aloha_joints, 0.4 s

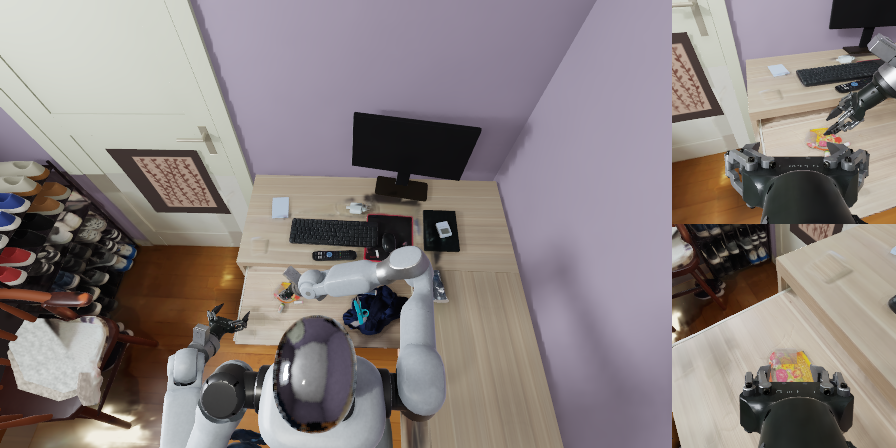R joints 13 86 -87 89 107 -24 29, 434 201 71, 29 46 -84, 84 -54 -1, 61. L joints 128 -72 -75 -137 -28 31 30, 305 346 202, 80 -20 -57, -25 -97 -2, 102. Camera -100 -45 1422, 53 3 -85, 2 -100 -2
[2.234, -1.265, -1.308, -2.384, -0.481, 0.537, 0.531, 1.00, 0.227, 1.494, -1.518, 1.549, 1.863, -0.414, 0.514, 0.60]

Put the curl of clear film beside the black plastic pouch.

[2.234, -1.265, -1.308, -2.384, -0.481, 0.537, 0.531, 1.00, 0.183, 1.508, -1.499, 1.516, 1.817, -0.434, 0.504, 0.61]
